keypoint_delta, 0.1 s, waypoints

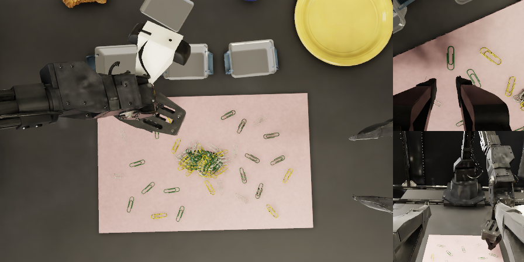R 179 539 -4, -100 -8 -2, -2 -2 100, 62. L -106 822 85, -1 100 -1, 92 1 -40, 18. Camera 862, -2 100 7, 100 2 0

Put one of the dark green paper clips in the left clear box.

R500499500500500500500500500 L506515503505501499497501503
